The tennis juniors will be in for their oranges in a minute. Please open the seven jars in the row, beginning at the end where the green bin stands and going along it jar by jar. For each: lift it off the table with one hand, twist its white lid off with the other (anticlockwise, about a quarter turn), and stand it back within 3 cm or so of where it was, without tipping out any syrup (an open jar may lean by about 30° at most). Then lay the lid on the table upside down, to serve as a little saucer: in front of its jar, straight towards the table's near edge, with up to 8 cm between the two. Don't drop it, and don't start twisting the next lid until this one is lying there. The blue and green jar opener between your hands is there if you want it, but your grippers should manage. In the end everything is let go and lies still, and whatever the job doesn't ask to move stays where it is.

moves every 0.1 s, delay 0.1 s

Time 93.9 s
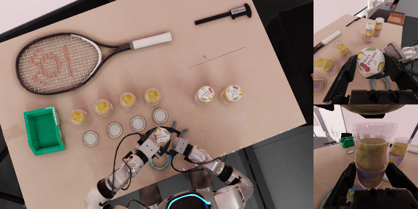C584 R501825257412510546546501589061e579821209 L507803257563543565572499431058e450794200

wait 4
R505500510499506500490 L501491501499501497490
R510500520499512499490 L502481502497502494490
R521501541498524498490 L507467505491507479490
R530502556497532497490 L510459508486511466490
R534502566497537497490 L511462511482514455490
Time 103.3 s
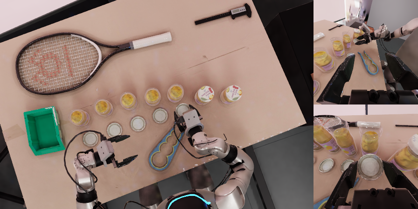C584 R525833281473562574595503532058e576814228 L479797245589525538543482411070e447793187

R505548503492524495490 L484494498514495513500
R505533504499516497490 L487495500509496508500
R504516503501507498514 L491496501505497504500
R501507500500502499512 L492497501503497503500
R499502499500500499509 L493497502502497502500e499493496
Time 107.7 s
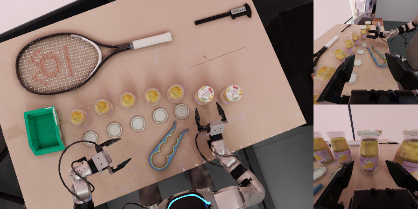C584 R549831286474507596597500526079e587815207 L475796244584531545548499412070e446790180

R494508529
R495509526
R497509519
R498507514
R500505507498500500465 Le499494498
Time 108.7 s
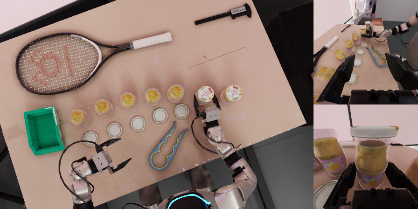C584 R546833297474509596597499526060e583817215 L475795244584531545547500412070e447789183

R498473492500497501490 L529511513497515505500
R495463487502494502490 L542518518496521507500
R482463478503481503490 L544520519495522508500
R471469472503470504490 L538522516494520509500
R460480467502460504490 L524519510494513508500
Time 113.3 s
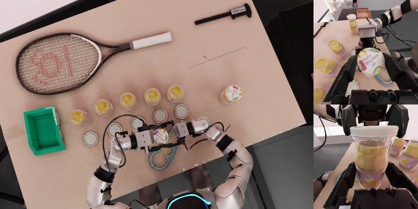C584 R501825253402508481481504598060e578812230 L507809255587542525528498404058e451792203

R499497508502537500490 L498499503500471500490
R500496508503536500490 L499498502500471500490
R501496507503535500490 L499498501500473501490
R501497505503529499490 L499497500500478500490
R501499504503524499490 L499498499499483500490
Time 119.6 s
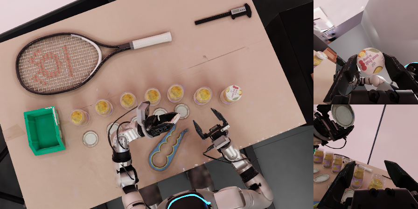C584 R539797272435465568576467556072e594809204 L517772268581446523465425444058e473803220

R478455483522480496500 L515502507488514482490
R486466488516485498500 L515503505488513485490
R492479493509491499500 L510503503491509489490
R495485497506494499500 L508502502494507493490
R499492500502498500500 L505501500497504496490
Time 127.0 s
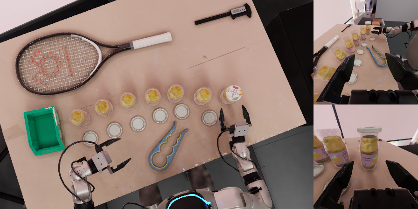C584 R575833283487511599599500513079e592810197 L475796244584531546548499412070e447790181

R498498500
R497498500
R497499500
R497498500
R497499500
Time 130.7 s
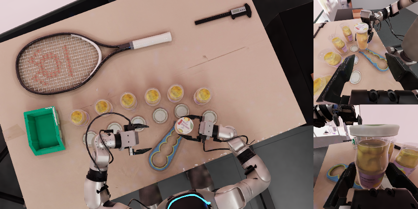C584 R516823261400508501502501600060e588809222 L495803253590542510512498401070e451790204

R455503475499466500490 L501499500e497491498
R467502481499474500490
R474500486500479500490
R485498493501488500490
R493496498501495501490
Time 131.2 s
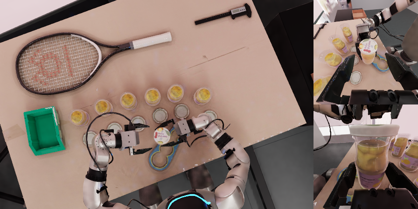C584 R502825253407509464464505593060e574812234 L496803253590542509511498401070e451788204

R498493501502499503490
R497491502502500503490
R497490503502500503490
R497490502502500503490
R498491502502500503490
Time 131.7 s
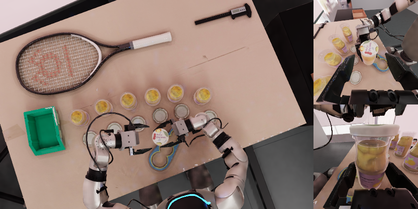C584 R501825252408510461462504592060e572812235 L496803253590542510511498401070e450788204

R498493502501500503490
R499495502
R499496502
hold
hold
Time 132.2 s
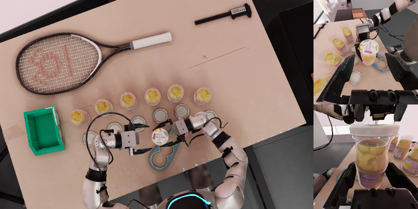C584 R500824252408508461462503592060e572811235 L496803253590542510511498401070e450788204

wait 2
L504501501
L508503501
L517507502
L524511502
L525512502
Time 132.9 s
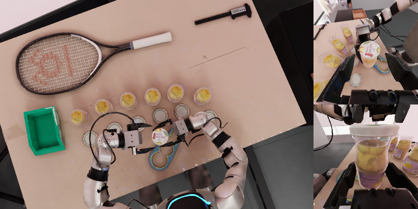C584 R500824252408508462462502592060e572811235 L501804254590542510511499401070e451789205

L522513502
L516511502
L511509501
L505506500499499500473
L502504499499499500473
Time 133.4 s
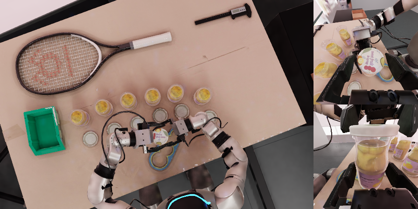C584 R500824252408508462462502592060e572811235 L507807255590542510511499401060e453791207

L500503499499500500484
L500503499499500500486
R500500501500505500490 L500503500499496500486
R500500501500510500490 L500503501499492500486
R500500504500521500490 L499502502499483500490
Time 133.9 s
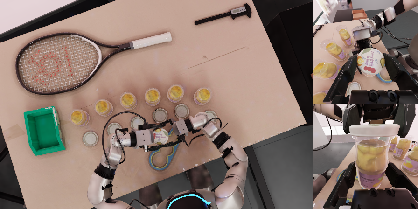C584 R501824252407508464464503593060e573812234 L508808255590542512513499401059e453792206

R499498506501529500490 L499501503500476500490
R499497506502535500490 L499499502500472500490
R499496508503537500490 L498498503500470501490
R500495508503537500490 L499498502500471501490
R501496506503535500490 L500498501500473500490
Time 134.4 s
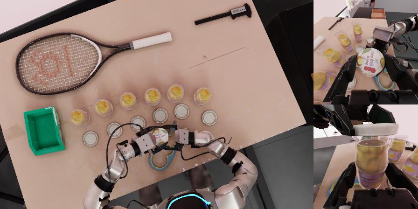C584 R500825254401509509509505599060e581815222 L507808257579542545550499413059e450793199

R501497504503529499490 L500498499500479500490
R501498503503523499490 L500498498499483500490
R501499501503514499490 L500495498498490500490
R501501499502508499490 L502492496498496499490
R501502499501504498490 L502492496
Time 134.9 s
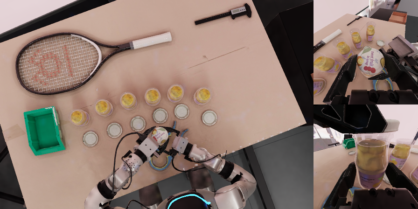C584 R500823256410508543543503590060e581819213 L506806258561543567574500432059e450795198

R502504499500503498490 L502492497
R502506499 L503496497
R500500495
R499499495
R499499496
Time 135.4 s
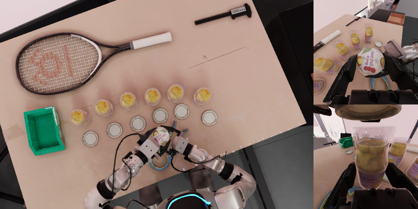C584 R501824257412510547547502588060e581819212 L507804257563542565572499431059e450794199

R499499497
hold
hold
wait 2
R510500505501504500490 L500491501498501498490
R521501509501508500490 L501483502497502495490
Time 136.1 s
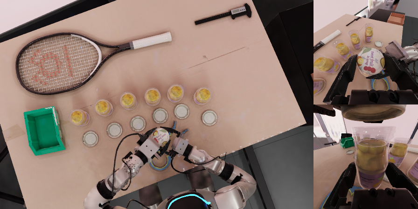C584 R501824256412510546547502588060e582818210 L507803257563542565572499431058e450793200

R539500518501514500490 L505470505491506481490
R551498525501519500490 L508464507486510470490
R560495530502523501490 L509463512482512460490
R564494532502524502490 L510466513482514456490
R567495533502525502490 L509468513484515453490
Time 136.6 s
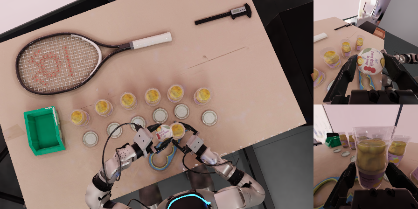C584 R520826263425511565566501575060e588815203 L510791260583525550556463426058e452792205

R569497533502526501490 L507468513486514452490e523522521
R571498534502527500490 L506469512488513455490e526523520
R572497534502528500490 L504469509490512458490
R570498537501528500490 L500476507493509470490
R569500539501527500490 L501482503495507478490
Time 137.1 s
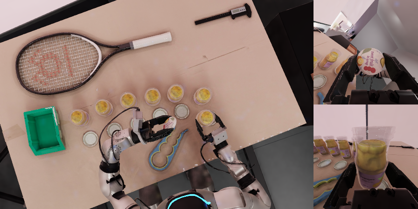C584 R548825276455508589589501546060e591811198 L514778266591473533503427432058e462801213

R563504545500524499490 L501488501498504487490e514508507
R559508548500522499490 L502490499500503492490e513508506
R543516543500516499490e485513527 L500495498500502497490
R531526535498511499490 L500498499
R518526521498506498490 L502498497
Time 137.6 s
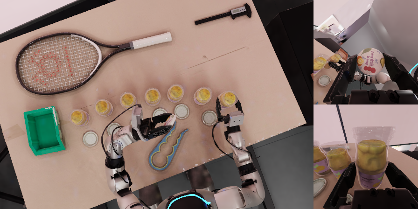C584 R568828294482507598598503518060e588815205 L513775267586459531488425435058e467804215

R514521511499503497490 L503499497
R509510504501501498520 L503498497e507504503
R505504503500501498520 L503498497e508504503
R506505501498501498515
R506508500496501498500
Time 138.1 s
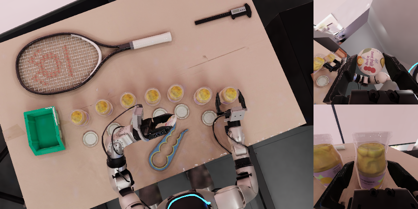C584 R571832298485504599599502515078e584818209 L513774267586459530488425435058e468804216

R505508500496501498500
R506508500496501498500
R505507500497501499500
R504505500
R504503500
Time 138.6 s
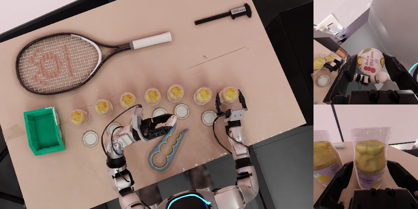C584 R571833298485507599599501515079e584818209 L514774267586459530487425435058e468804216

R502501500
hold
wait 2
R502496490
R503493481
R503477466503498499500
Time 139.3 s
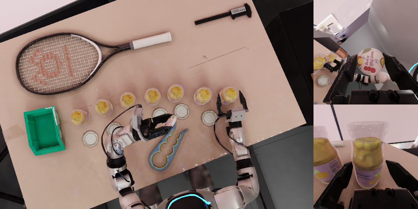C584 R573834294486509599599500514079e586816205 L514774267586459530487425435058e469805216

R503462458507497500500
R494450461515491499500 L501500500500500499490
R484442470522486499500 L502500501499501498490
R465439476527480496500 L505498503496505493490
R451441476529476494500 L509498505493509487490e517500510
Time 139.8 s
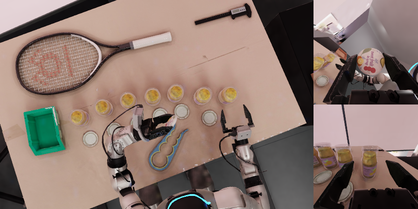C584 R570817279472491596596493527079e591811194 L514774267586457529484425436058e471805217

R441443477530473493492 L514497507490514482490e523498514
R438446477529471492492 L514498508488515480490
R438447476528470492495 L513498509487515480490
R440447476527470492500 L515499508487515480490
R449454478524474493500 L514500506490512485490
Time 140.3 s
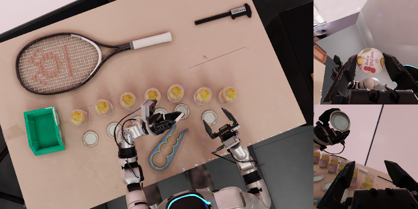C584 R544791271433460563574463556072e592811201 L520772270574436520448427456058e479803222

R457461480521478494500e495502533 L511502505492509489490
R469473485515484496500e494502526 L506501503495506494490
R476481489510488497500 L504501502497504497490
R487492494504493498500 L503501500
R494497497501497500500 L503501499
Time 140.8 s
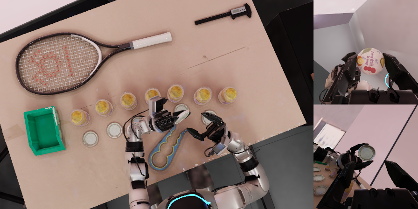C584 R530779266418454535557444561072e591811212 L522772272568429520437430466058e483800225

R498500498 L503500499
R498499499 L503500499
L503500500
L502499500
hold
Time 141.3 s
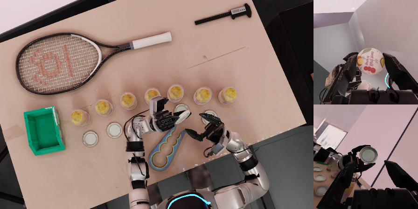C584 R530779265418454534556445561072e591811213 L523772271568429519437430466058e483800225

hold
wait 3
R495497502
R489494504
R480489508
R474487510
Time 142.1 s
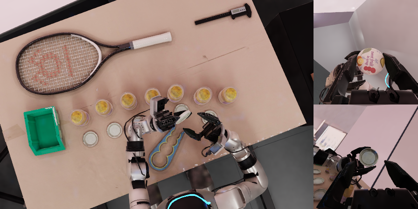C584 R526776267419453534557445561072e589811216 L523772271568430519437430466058e483800225

R478491509
R484496507
R493500505499500499472
R497500502500500499472
R500502501500500499485
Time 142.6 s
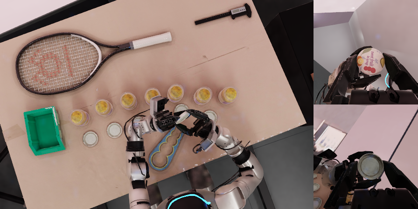C584 R520772269418453534557445561058e586811223 L523772271568429519437430466058e483800225

R500502501500500499487
R500502501500500499487 L500500500500500500514
R500502501500500499487 L500500499500500500513
L499500499500500500509
hold
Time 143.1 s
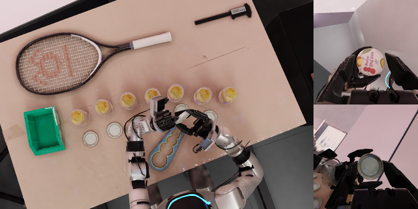C584 R520773269418454534556445562058e586811223 L523772271569430519437430466069e483800225

hold
hold
R502500498 L497503500
R504500496499501500490 L496505499
R516506494494504500490 L486516495501498502500
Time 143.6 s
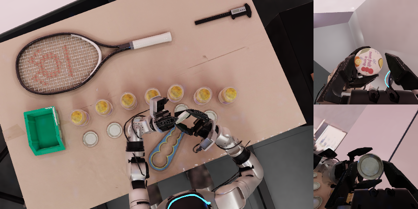C584 R520774269418455534556445562058e588811219 L523772271568429518437430466070e481801223

R526511493489508500490 L476525491502497504500
R541524501478516501490 L466530479508492513500
R546533504472519502490 L466534470512487524500
R551541509467523502490 L466531461518483531500
R551543511467524501490 L470525459522482534500
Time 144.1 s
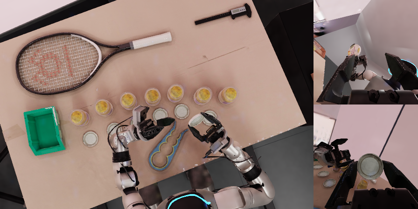C584 R537789269429474565570466563058e595807203 L508787262580445524461422451070e470808211

R551546512466525501490 L469524458524480536500
R551548512466525500490 L467523459525479537500
R550550511465526500490 L467523459523479537500
R551552510464527498490 L464521460523478538500
R549554508463528498490 L463520461523478538500
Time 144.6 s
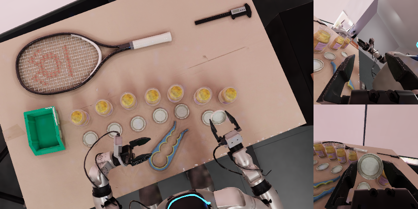C584 R560810274460517590591493541058e599800194 L493801242590485540522435427070e458810184

R549555505462529497490 L462520462522478539500
R547560503462528497490 L461518465522479540500
R544560500464527497490 L460519466522479540500
R533559498473520498490 L467514474518483533500
R522559495481513498490 L474511480513487526500
